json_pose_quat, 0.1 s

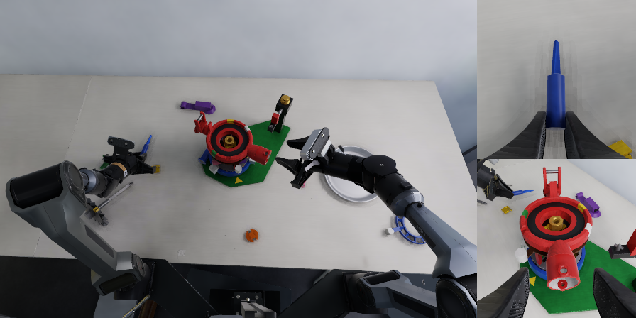R 304 -81 232, 43 76 -49, 87 -50 0, 51. L 366 368 33, 70 -13 -70, -21 -98 -2, 14. Camera -17 24 871, 42 2 -91, 5 -100 0
{"right": {"position": [0.304, -0.081, 0.232], "rotation": [0.252, -0.747, -0.434, -0.437], "gripper": 0.051}, "left": {"position": [0.366, 0.368, 0.033], "rotation": [0.032, 0.918, -0.099, 0.384], "gripper": 0.014}}

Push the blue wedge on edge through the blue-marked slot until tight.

{"left": {"position": [0.379, 0.326, 0.068], "rotation": [-0.021, 0.844, -0.294, 0.447], "gripper": 0.000}}
